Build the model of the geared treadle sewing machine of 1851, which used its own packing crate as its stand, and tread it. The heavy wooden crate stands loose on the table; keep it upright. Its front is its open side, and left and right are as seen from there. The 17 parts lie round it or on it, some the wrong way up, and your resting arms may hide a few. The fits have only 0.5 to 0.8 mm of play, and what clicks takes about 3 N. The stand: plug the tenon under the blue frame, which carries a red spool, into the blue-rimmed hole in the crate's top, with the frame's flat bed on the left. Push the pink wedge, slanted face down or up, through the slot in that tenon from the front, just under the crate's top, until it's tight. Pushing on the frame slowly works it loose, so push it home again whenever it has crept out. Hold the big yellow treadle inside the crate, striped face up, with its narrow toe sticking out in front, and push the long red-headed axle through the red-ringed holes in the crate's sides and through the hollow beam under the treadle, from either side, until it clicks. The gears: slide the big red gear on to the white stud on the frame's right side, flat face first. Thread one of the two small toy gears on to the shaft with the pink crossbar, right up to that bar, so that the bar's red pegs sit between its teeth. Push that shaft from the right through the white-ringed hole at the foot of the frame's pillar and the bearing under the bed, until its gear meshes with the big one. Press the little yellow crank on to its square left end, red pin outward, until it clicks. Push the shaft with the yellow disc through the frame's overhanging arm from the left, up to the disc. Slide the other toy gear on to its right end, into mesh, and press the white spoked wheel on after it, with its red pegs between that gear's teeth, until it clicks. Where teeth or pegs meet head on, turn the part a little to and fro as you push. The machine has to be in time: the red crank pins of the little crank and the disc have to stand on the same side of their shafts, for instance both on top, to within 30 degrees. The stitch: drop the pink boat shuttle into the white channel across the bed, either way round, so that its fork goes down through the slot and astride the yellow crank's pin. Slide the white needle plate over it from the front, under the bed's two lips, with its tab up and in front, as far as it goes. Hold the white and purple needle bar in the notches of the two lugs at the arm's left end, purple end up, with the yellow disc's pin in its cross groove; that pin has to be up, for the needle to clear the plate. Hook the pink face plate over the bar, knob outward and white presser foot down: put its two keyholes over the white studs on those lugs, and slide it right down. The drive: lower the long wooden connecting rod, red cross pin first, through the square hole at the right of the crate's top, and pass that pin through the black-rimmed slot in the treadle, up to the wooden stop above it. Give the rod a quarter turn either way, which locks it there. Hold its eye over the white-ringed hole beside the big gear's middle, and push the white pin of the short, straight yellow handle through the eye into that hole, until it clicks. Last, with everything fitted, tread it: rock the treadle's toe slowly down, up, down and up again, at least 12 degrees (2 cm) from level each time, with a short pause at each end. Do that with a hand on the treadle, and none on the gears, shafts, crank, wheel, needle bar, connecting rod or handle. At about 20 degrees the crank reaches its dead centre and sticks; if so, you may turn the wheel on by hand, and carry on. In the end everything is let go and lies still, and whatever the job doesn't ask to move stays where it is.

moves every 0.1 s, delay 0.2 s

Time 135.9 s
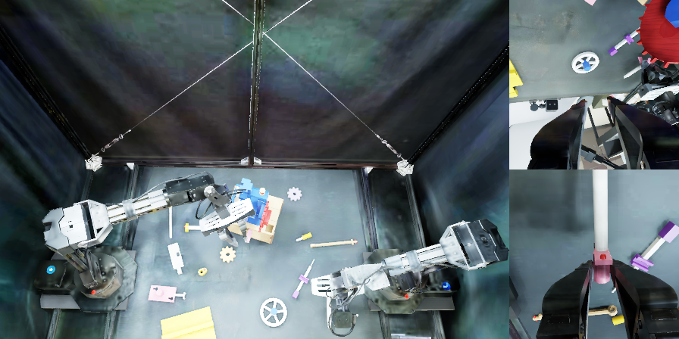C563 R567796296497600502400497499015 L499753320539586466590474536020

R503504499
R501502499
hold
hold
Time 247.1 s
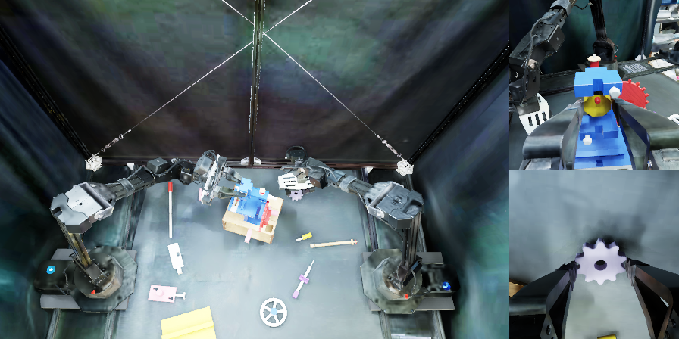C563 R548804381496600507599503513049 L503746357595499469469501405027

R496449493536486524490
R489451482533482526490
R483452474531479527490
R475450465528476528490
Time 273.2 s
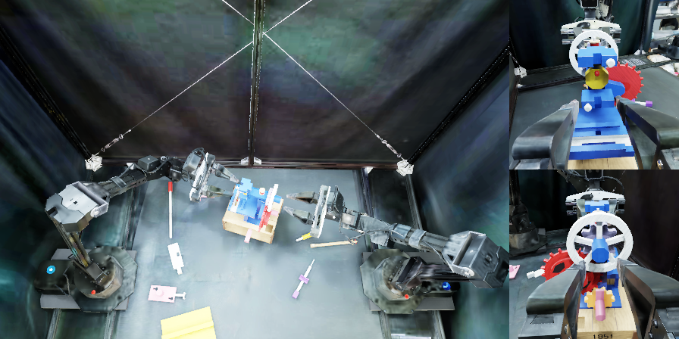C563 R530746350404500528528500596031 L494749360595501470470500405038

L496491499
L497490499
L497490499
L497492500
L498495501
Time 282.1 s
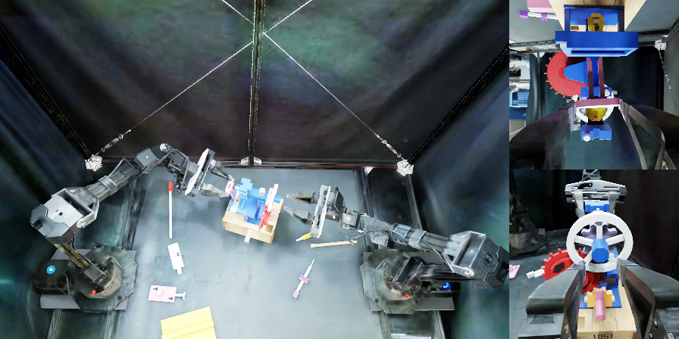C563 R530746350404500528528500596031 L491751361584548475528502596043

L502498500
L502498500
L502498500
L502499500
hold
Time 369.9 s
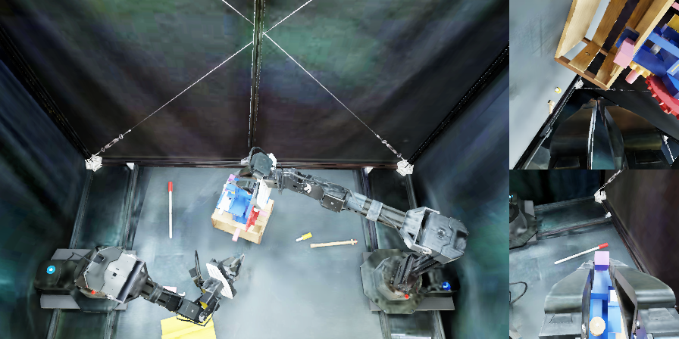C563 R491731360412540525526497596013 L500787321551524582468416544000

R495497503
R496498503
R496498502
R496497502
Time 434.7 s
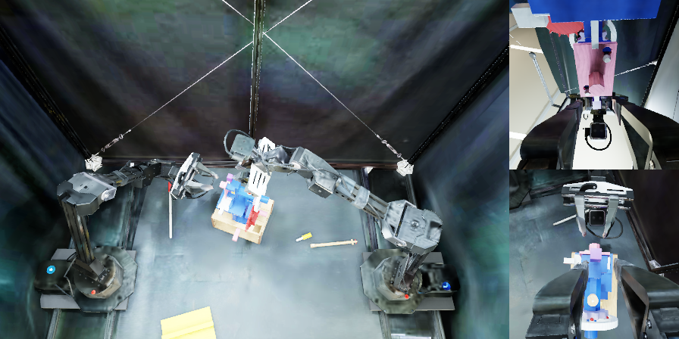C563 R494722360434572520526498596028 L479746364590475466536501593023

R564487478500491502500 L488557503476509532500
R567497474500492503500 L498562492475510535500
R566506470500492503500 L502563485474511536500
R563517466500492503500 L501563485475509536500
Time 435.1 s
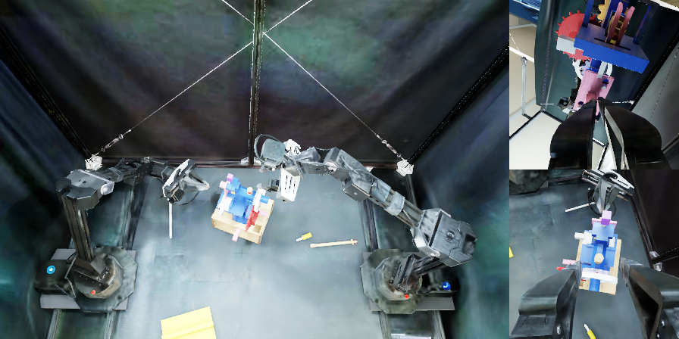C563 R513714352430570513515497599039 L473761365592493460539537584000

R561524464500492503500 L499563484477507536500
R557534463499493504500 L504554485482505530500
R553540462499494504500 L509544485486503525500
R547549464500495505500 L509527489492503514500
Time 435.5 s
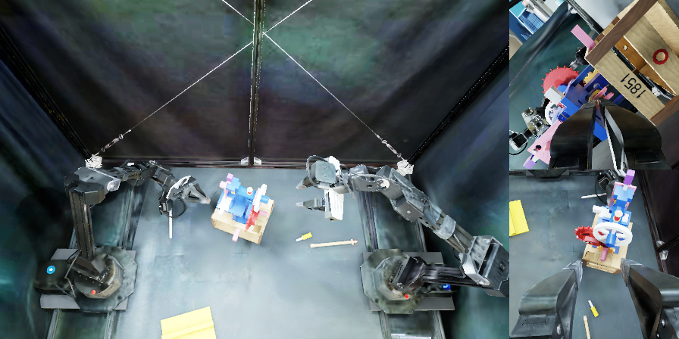C563 R536715339424565507505494600039 L472781361586517451521575563000

R543555464500495505500 L505515493497502507500
R536559468499497505500 L501508497
R531561472499498504500 L501506498
R522552479498499503500 L498503497499501501500
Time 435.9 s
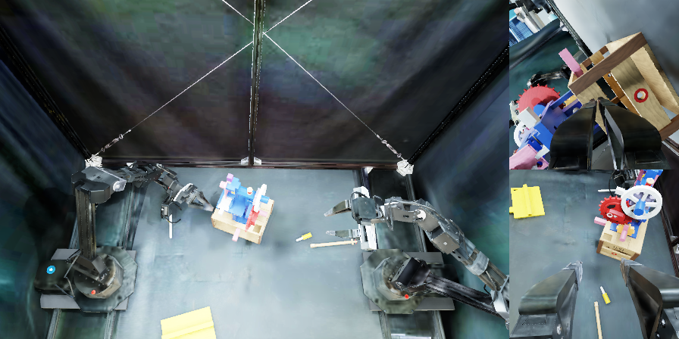C563 R555727324417556504498489599039 L474788358581525448510582556000

R515543485498500502500 L495501497498500501500
R506530494497500499500 L495500498
R500521500496500497500 L496501497
R498516503495500496500 L497501498
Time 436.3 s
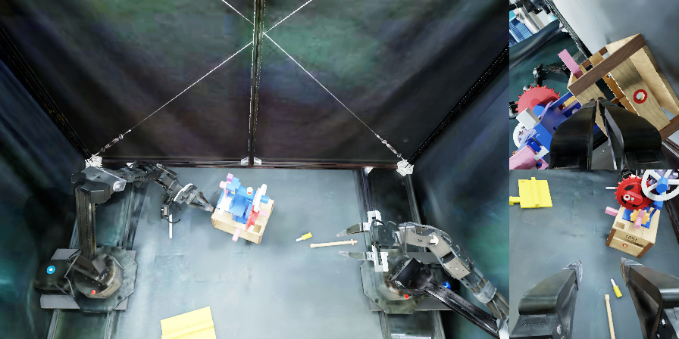C563 R564739316413549505497485599039 L474789358581526447510583555000

R497514504495500497500 L497501498
R497514504495500496500 L497501498
R497514504495501496500 L497501498
R498511502496500497500 L498500498
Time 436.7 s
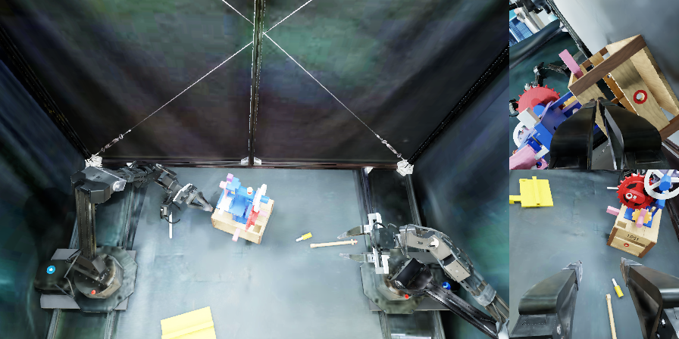C563 R564740315413549505497485599039 L474789357581525447510583555000

R498507501497500498500
R499503501
hold
hold
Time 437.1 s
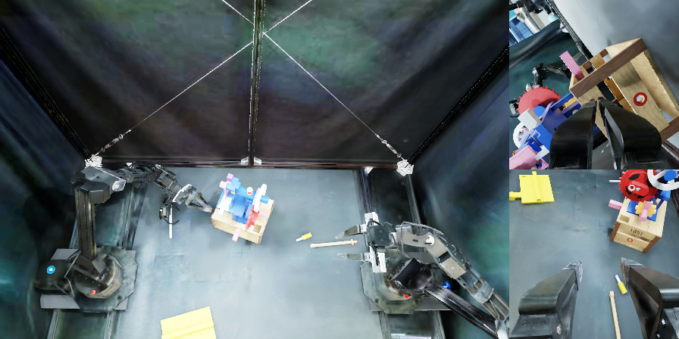C563 R564743316414551503497488599039 L473789357581525447509583554000

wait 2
L503500500
L506500499500499499500
L506499500
L508500498
L509500497
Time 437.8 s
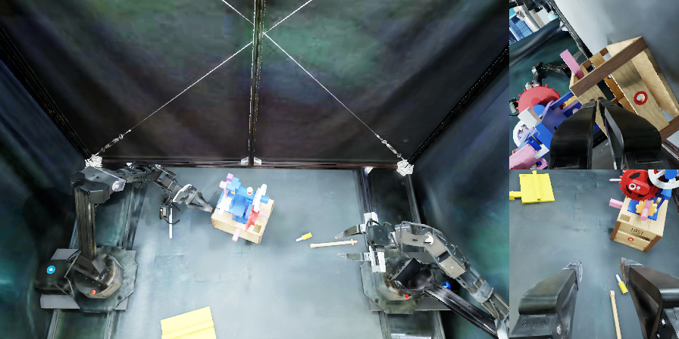C563 R564743316414552503497489599039 L473788357582525448509584554000

L511500495
L512500495
L510501497
L510501496
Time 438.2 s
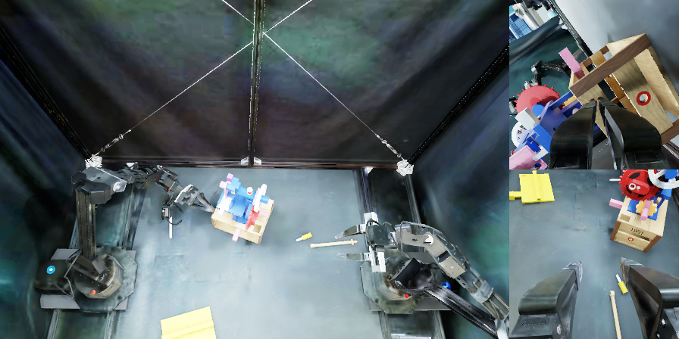C563 R564743316414552503497489599039 L476788357582525449509584554000

L511501497
L514500496
L516500494
L518500493
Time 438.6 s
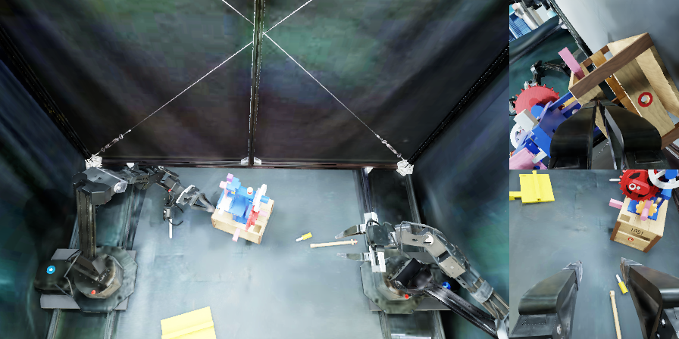C563 R564743316414552503497489599039 L476788357582525449508584554000

L519500491
L519500491
L519500490
L519500490
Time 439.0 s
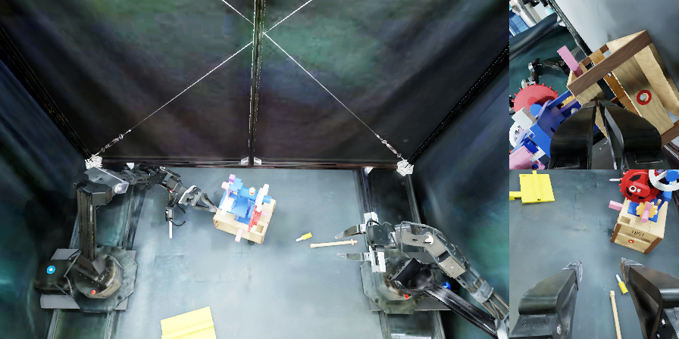C563 R564743316414552503497489599039 L479788357583525450508584554000

L519501489500503500500
L500500500500500500500
L500500500
hold
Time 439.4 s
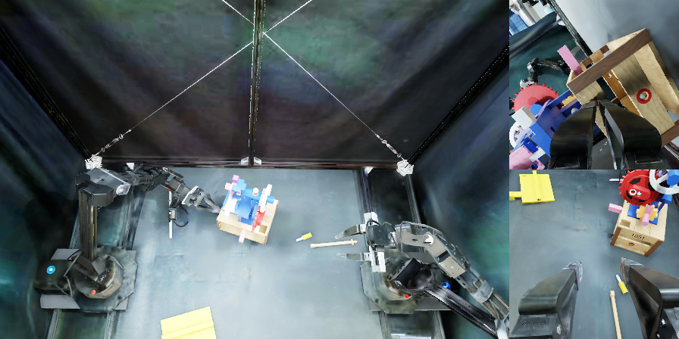C563 R564743316414552503497489599039 L481788356583525450507584554000

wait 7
L503500499
L505500499
L506500498
L508500497
L510500496
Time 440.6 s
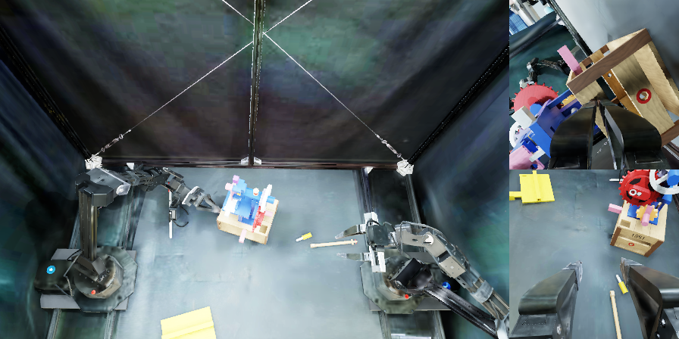C563 R564743316414552503497489599039 L481788356583525451507584554000

L512500496
L513499494
L514499493
L515499492
L515500492
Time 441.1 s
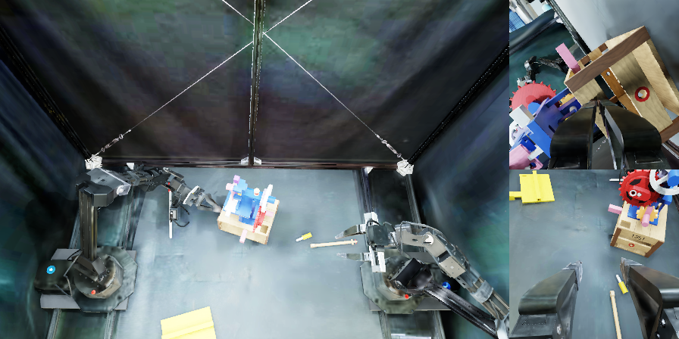C563 R564743316414552503497489599039 L482788357584525452506584554000

L513500492
L512500492
L510501492
L509501493
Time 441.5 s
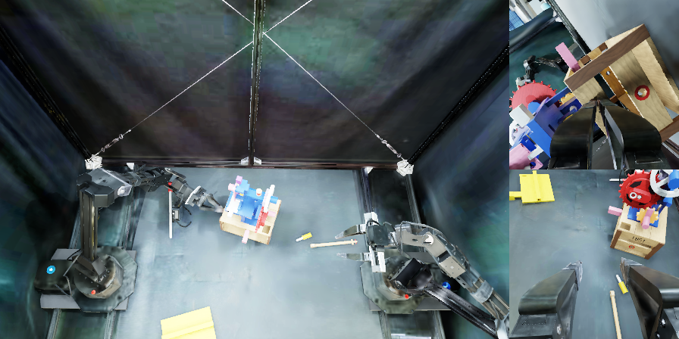C563 R564743316414552503497489599039 L484788356584525452506584555000

L509501493
L509501493
L509501493
L509501493
L509501493
L509501493
L509501493
L493499498500501499500
L477497504501500499500
L468493503509503496534
L465490502516506493534
L466487492526512490524
L467485484532517487506
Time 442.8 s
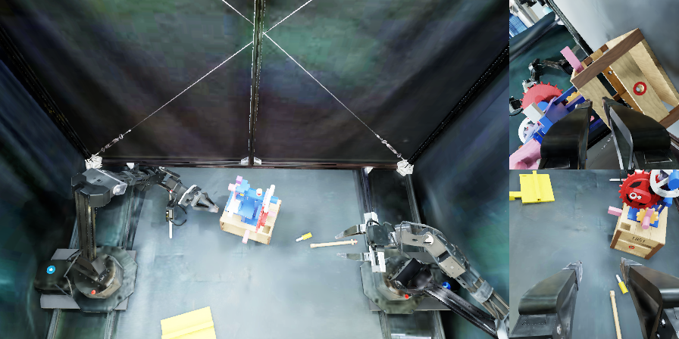C563 R564743316414552503497489599039 L477786357584526452510579560019

L467486481535519486500
L466488481536520486500
L465490481535521486500
L465491481535522486500
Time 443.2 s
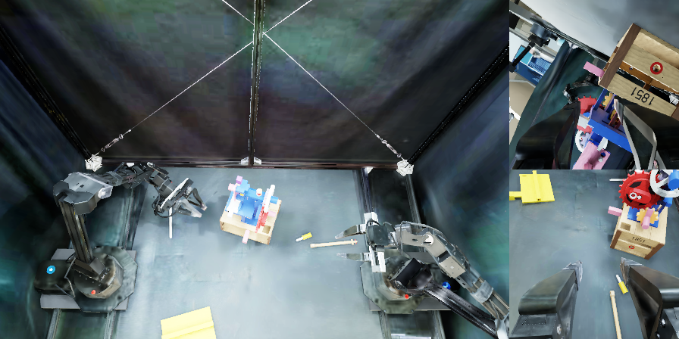C563 R564743316414552503497489599039 L466781352578533447535546581034

L465493481535523486500
L464496482534523486500
L464498482533525486500
L464500484532525487500
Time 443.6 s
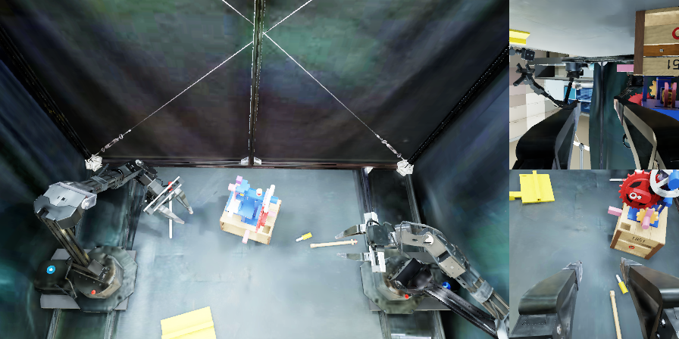C563 R564743316414552503497489599039 L455777346570544444562499578034

L466503486532527487500
L466504488532528488500
L468507493531529489500
L469510497531529489500
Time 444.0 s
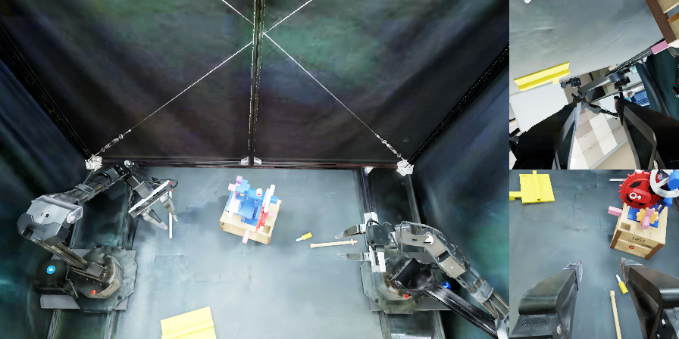C563 R564743316414552503497489599039 L443776340561556444579459545034

L471511501529531489500
L472512503528532490500
L477510508528535491500
L480508513529537491500
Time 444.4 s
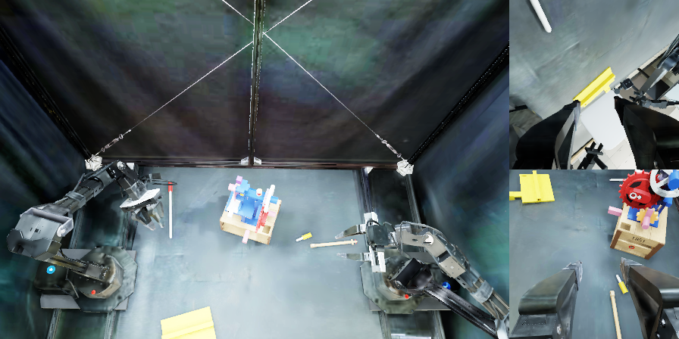C563 R564743316414552503497489599039 L433778338550569447579439494034

L483508518527538491500
L485507523526538491500
L487509526524539493500
L489511529522539494500
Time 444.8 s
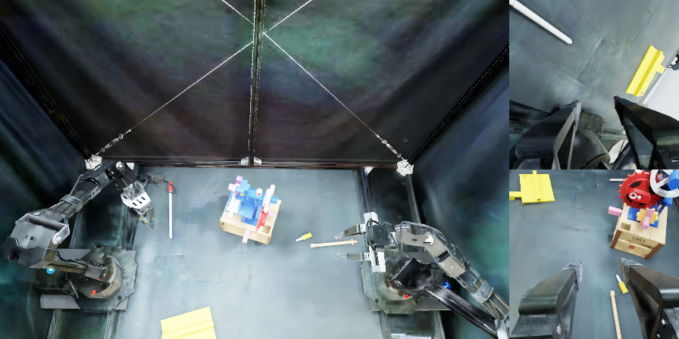C563 R564743316414552503497489599039 L425781341536580453556440443034

L493511532521540494500
L495510535520541494500
L500509538520542495500
L503509540519542495500
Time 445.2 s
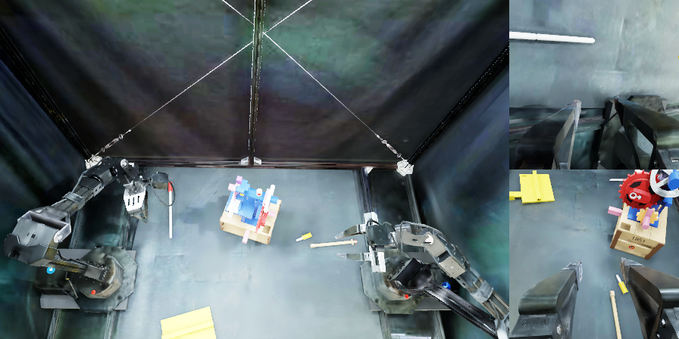C563 R564743316414552503497489599039 L421784349523589461515457411034

L507509541518543496500
L509509543517543497500
L511509543516543498500
L513510542515543498500
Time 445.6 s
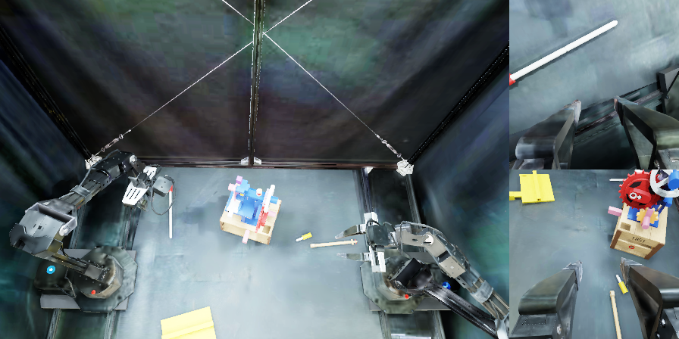C563 R564743316414552503497489599039 L421787361512595473464478409034

L515510542515543499500
L516510541515544500500
L518511539514543501500
L518512537512542502500
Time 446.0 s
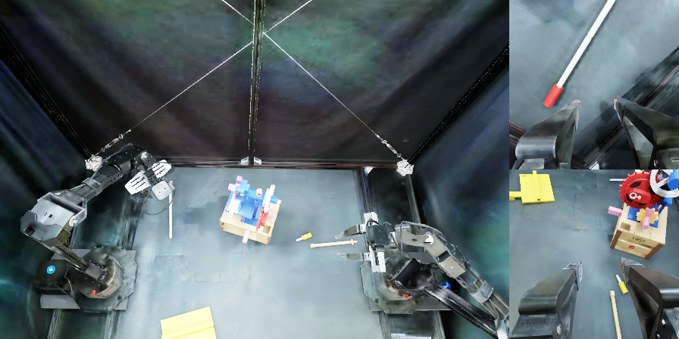C563 R564743316414552503497489599039 L424791374504599486422494438034

L518515532510534502500
L516518526508527501500
L511513517505516501500
L507506511503507500500
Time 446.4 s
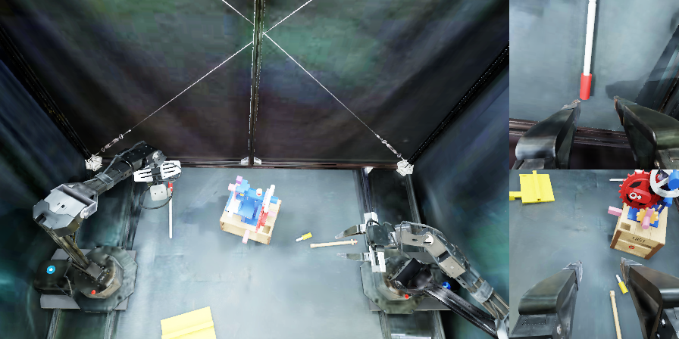C563 R564743316414552503497489599039 L429795385499600498402499479034

L505501507502503500500
L504500506502503500500
L504500506501503500500
L503500505501503500500
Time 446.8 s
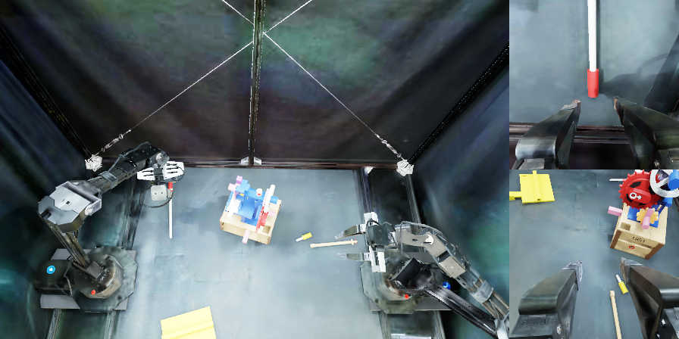C563 R564743316414552503497489599039 L431798387499600501401499487034

L503501503
L502500502
hold
hold
